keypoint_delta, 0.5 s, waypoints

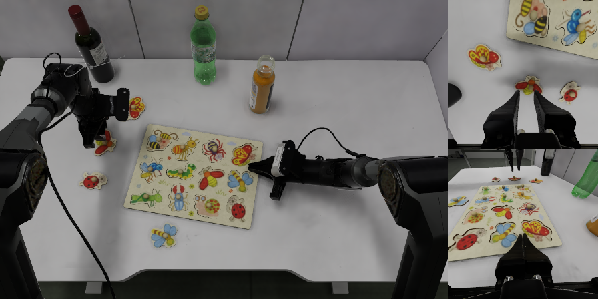R 81 830 352, -85 46 25, 28 0 96, 0. L -289 798 433, -1 100 3, 4 3 -100, 27. Camera 847, 1 90 43, 100 -1 0

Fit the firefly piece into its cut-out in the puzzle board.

R500502499504508498504508498 L497503496502500489501502498
